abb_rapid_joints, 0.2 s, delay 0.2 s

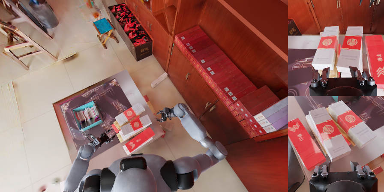R joints -41 40 -4 94 -1 -20 -67, 435 -177 241, 14 53 -84, 99 -12 9, 53. L joints 95 -45 -33 -113 -8 13 33, 349 208 240, 52 -55 -66, -80 -58 -15, 53. Camera 45 -45 1581, 41 -3 -91, -11 -99 -2
T_ROB_R: MoveAbsJ [-41.1,40.3,-4.4,93.9,-0.9,-20.2,-66.8], vmax, fine, tool0;
T_ROB_R: g_MoveTo 52.6;
T_ROB_L: MoveAbsJ [95.4,-44.7,-33.0,-112.8,-7.7,13.2,33.0], vmax, fine, tool0;
T_ROB_L: g_MoveTo 52.7;

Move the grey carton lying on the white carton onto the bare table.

T_ROB_R: MoveAbsJ [-21.3,54.3,-21.2,71.4,-10.3,-4.9,-78.9], vmax, fine, tool0;
T_ROB_R: g_MoveTo 52.3;
T_ROB_L: MoveAbsJ [81.2,-44.0,-19.9,-101.9,-1.0,6.7,38.9], vmax, fine, tool0;
T_ROB_L: g_MoveTo 52.0;
